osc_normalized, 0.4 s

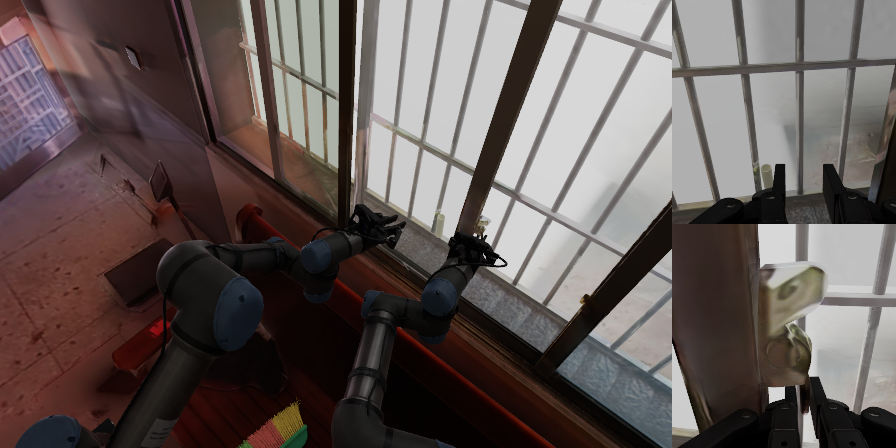R 1041 -2 393, 96 14 -25, 14 -99 0, 11. L 926 199 399, 96 -14 -26, -14 -99 -1, 27. Camera 207 -236 1359, 47 44 -76, 69 -73 0

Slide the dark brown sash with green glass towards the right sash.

[-0.227, -0.020, 0.025, 0.004, -0.001, 0.003, 0.74, 0.000, 0.000, 0.000, 0.000, 0.000, 0.000, 0.40]
